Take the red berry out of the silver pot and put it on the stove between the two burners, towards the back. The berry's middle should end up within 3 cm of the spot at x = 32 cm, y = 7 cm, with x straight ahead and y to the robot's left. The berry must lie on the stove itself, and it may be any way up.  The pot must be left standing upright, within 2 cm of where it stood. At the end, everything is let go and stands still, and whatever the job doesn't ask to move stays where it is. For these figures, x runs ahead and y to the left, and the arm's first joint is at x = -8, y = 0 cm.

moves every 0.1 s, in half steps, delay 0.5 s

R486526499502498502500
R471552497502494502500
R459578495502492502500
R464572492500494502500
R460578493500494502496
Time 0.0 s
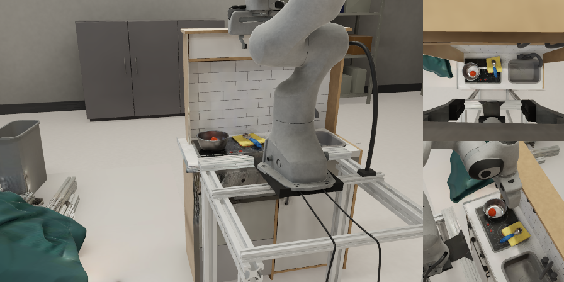C520 R538536574502600499598498521078e561449463

R456580494503494504500
R450586493503494504500
R460570491
R460572491500496502496
R456576494502494502500
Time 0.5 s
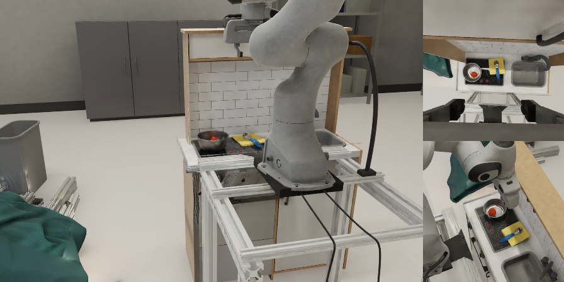C520 R534544574501600501597498525078e561448466

R450586493503494504500
R460570491
R460576491500496502496
R456578494502496502500
R450588493502494502500
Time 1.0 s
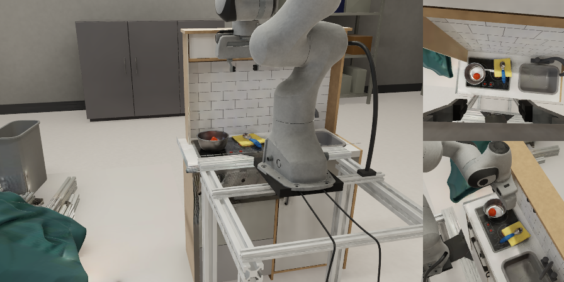C520 R527556573500600503596499530068e559445475

R460572491
R460578491500496502496
R458582493500496502500
R454590494502494502500
R462574495
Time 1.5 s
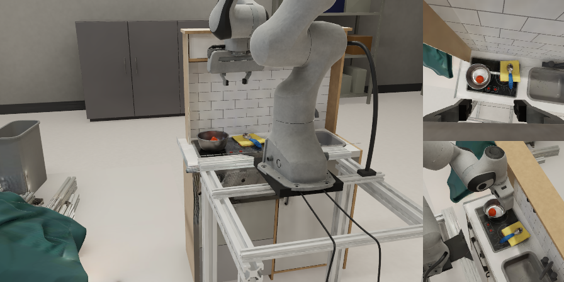C520 R519568573498600506594499534058e555443487

R463580497500496502500
R462584501500494502500
R462588501502494502500
R470578501
R476576502498498502500
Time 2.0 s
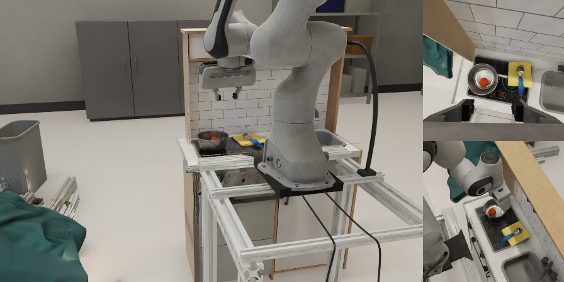C520 R512581571497600508592499538052e548444503

R480568504500498502500
R483560505
R487554504500496500500
R488546502
R492540503
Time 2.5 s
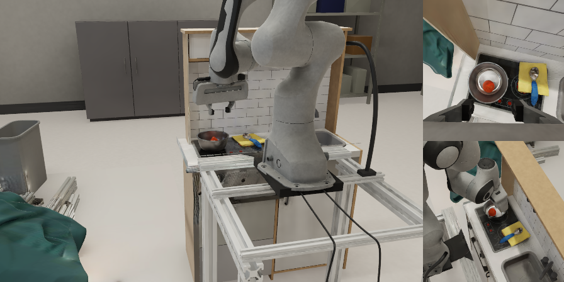C520 R506593570496599510591499542052e541448520

R494534503
R494532503502498500500
R494530501
R494530501
R494526501
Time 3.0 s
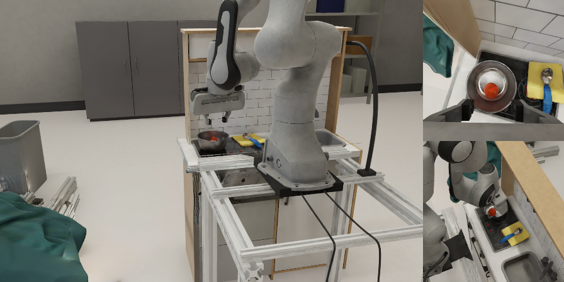C520 R504602570495599510590500544052e533454529

R496520501
R498514502
R500510502
R500508502
R500508500
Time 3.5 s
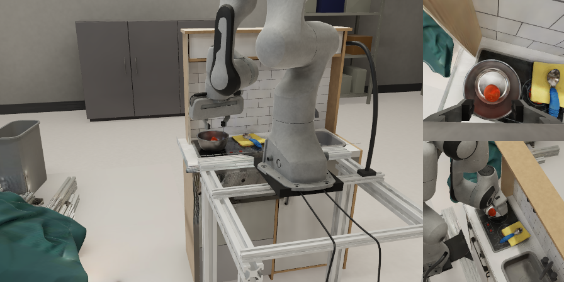C520 R503606571495599511589500546052e529457532

R500508500
R500506498
R500504500
hold
hold
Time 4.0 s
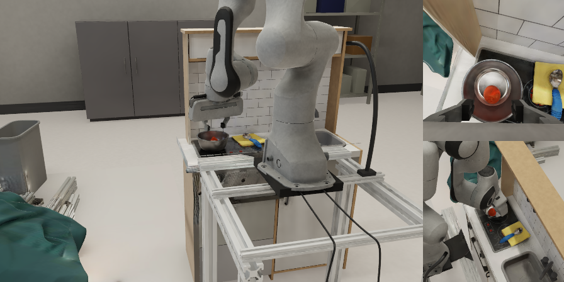C520 R503607571495599511589499546052e527458533

hold
hold
hold
R498520498
R496538499
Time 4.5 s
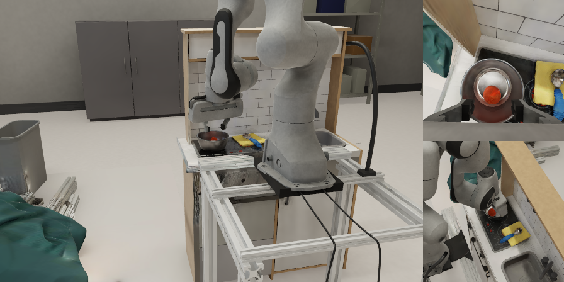C520 R503608571495599511589499545052e526459533

R496542499
R498548498
R498546500
R499542504
R499536504
R499528504
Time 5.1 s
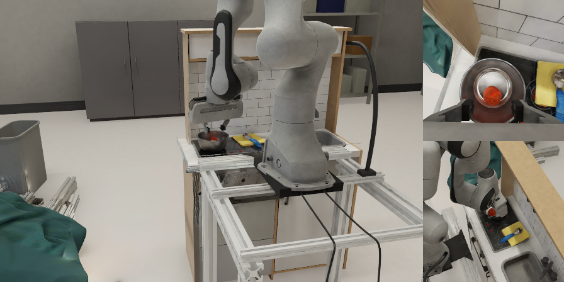C520 R503610571495599511589500546052e525461535

R499524504
R499522504
R499522504
R499518504
R498514502
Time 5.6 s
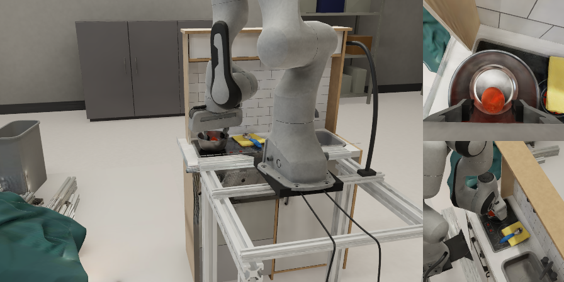C520 R502617570495599510589500546052e519467539

R500512502
R500510500
R500510500
R500510500502502500495
R500508500500502500495
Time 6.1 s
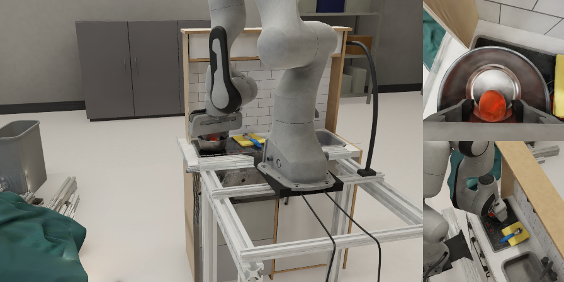C520 R502620571494599510589500546052e517470541

R502508500500502500494
R500506502500502500494
R498504502500500500495
R498502500500500500494
R498500498500498500494
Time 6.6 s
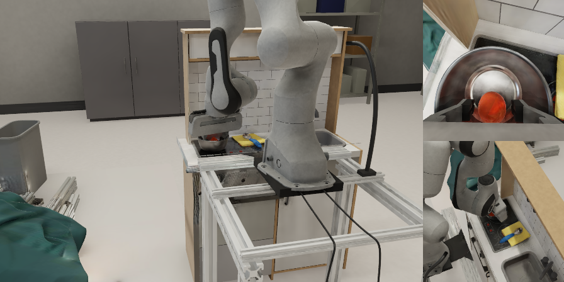C520 R502621571494599511589500546043e516471542

R498500498500498500495
R500500498500498500495
R500500498500498500507
hold
hold
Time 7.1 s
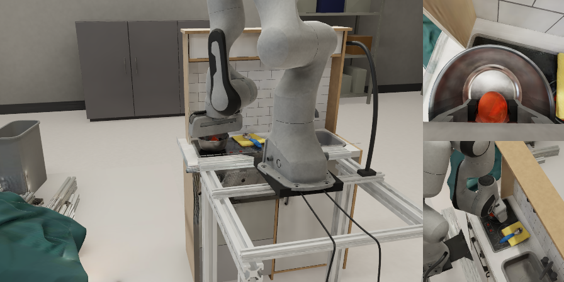C520 R502621571494599511589500545038e516471542

hold
R502478498
R502456498
R502436500504500499500
R506416501
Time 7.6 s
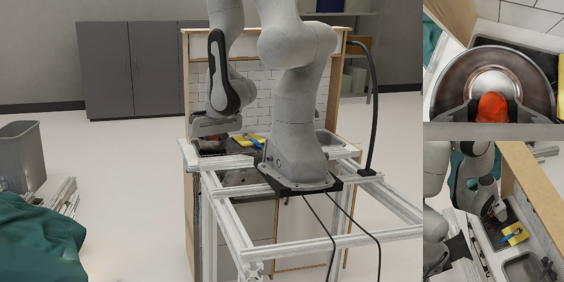C520 R502621571494599511589500546038e516471542

R517408505506502497500
R528406511505502495500
R540412519504518497500
R547422524500534500500
R552436531500546502500
R557448536499554504500
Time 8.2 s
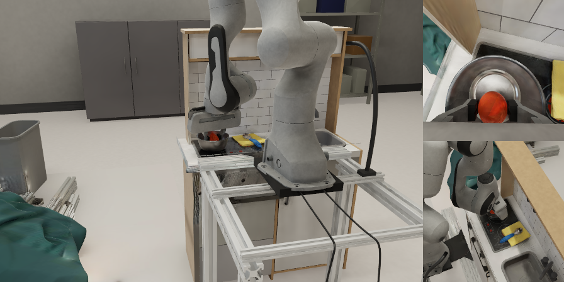C520 R501615572493599514589500546038e519467538

R560464538499556506500
R560476540497558509500
R553498537497558509500
R545512537498560511500
R530534529498558511500
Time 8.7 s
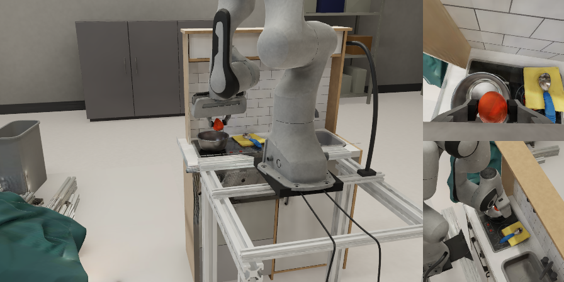C520 R507604580494598518596500530038e527459533

R516554522496558511500
R506566513496554511500
R501566508498548511500
R499558508497542509500
R499538508499530506500
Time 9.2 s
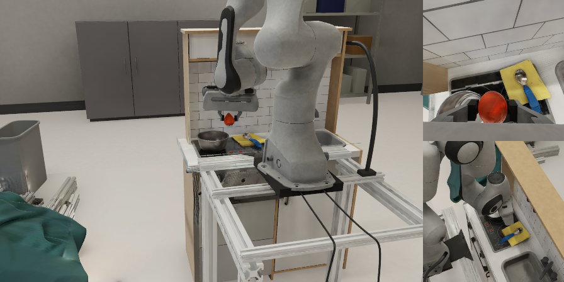C520 R517604587496598520600505495038e531459537

R498528511499520506500
R498522511501512504500
R499518508501508504500
R501518508500506502500
R499518506500506502500
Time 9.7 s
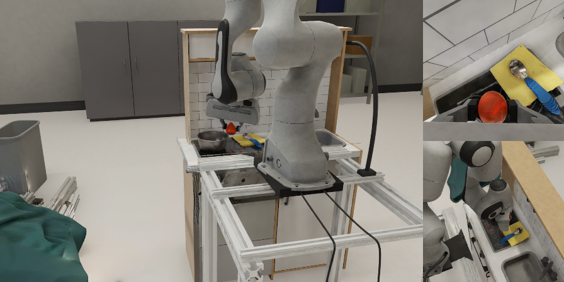C520 R518614587497598519595509470038e529466545

R499518508500506502500
R499516506501506504500
R499512506501506504500
R499506506501506504500
R499500508
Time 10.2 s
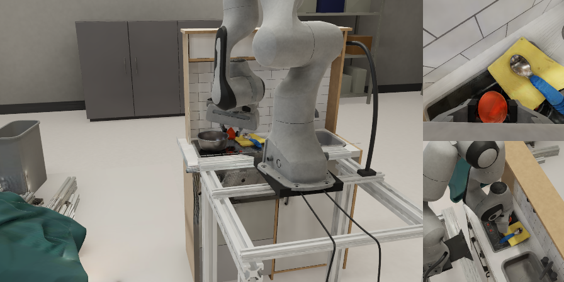C520 R518618588497598519593510466038e527471548

R499498508
R499496508
R501496506
hold
hold
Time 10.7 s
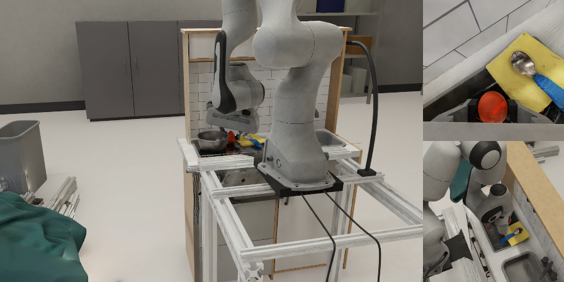C520 R518621588496598519593510465038e526473551

hold
hold
hold
hold
hold
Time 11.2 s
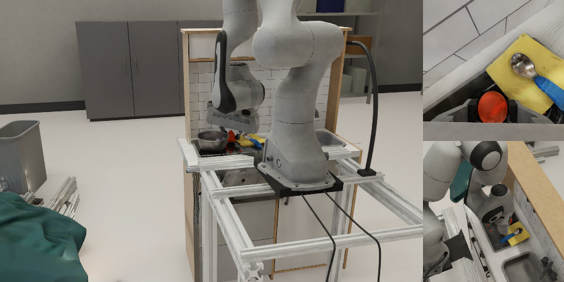C520 R518621589496598520592511463038e527473551

R500496500500498498514
R500496500500500498511
R500488500500500498506
R500482500
R502446498
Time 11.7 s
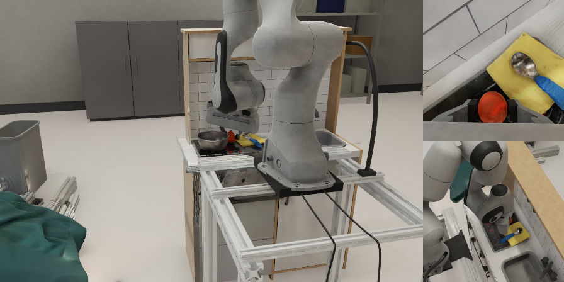C520 R518621589496598520592512463038e527473551

R503412495
R507388482
R511374472
R515390449495498497529
R518412430495496497529
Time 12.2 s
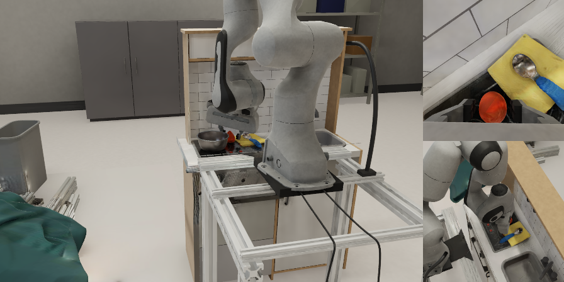C520 R517620589495598520592512463048e528472550

R517446436495496497516
R514472451495498497500
R511488470495498497500
R511496484495498495500
R508498488495498495500
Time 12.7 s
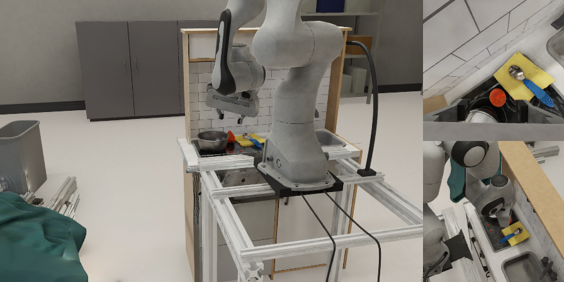C520 R517603589495597522592513462070e533459538

R508498490495498495500
R504496491
R503496493
R501496496
hold
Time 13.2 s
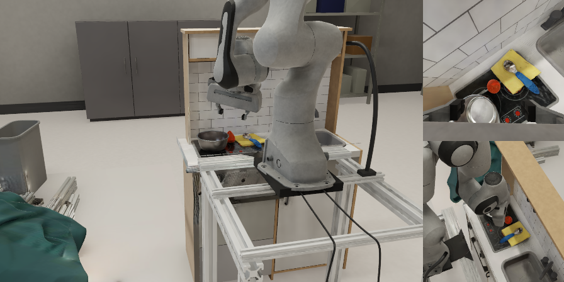C520 R519599583495598521592513463078e536454530

hold
hold
hold
hold
hold
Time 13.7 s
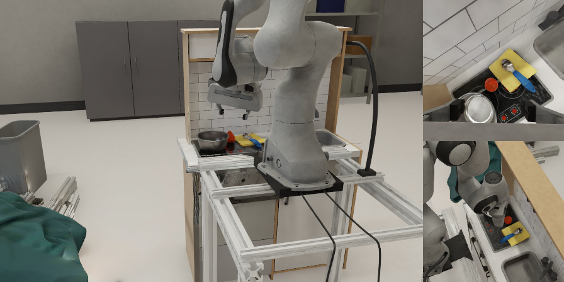C520 R519598582496598519593511464078e536453529

hold
hold
hold
hold
hold
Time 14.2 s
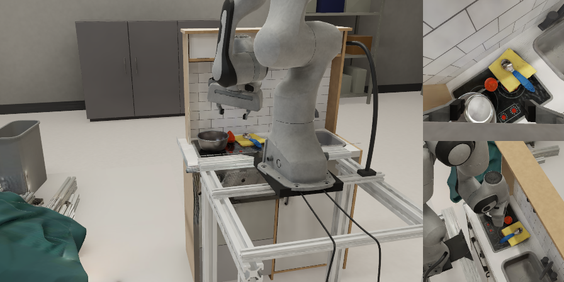C520 R519598582496598519593511464078e537453528

hold
hold
hold
hold
hold
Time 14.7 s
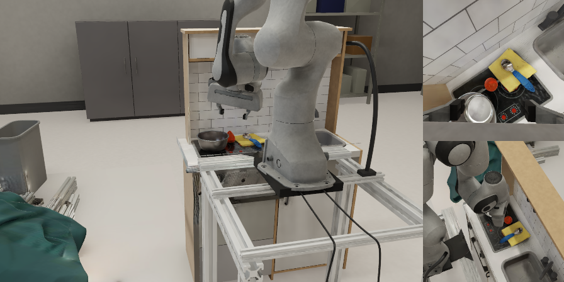C520 R519598582496598519593511464078e537453528

done
